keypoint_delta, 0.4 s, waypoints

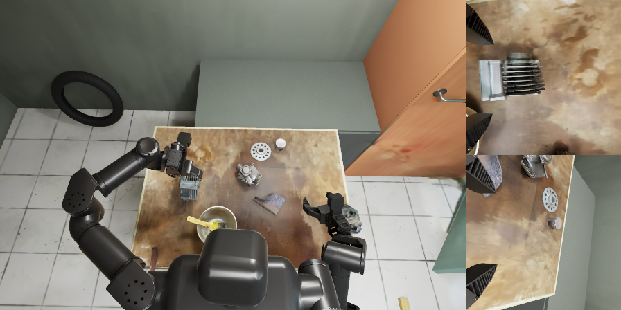R 351 1096 337, -19 58 79, 97 0 23, 94. L -187 1083 408, 5 100 2, 99 -5 -15, 94. Camera 1242, 1 90 43, 100 -1 0

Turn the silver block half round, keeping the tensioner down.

L511504503489505498488495490
